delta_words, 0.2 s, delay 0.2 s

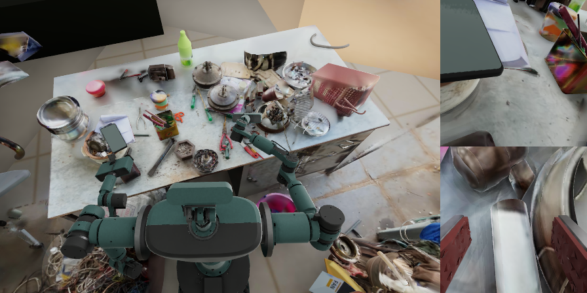R 172 1147 841, 27 68 68, 96 -20 -18, 45. L -482 1037 533, -4 36 93, 95 -29 15, 86. Camera 1189, 0 88 48, 100 0 0

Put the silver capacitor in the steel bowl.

R left 4 down 20 away 2 tipaway 1 close 5 L right 0
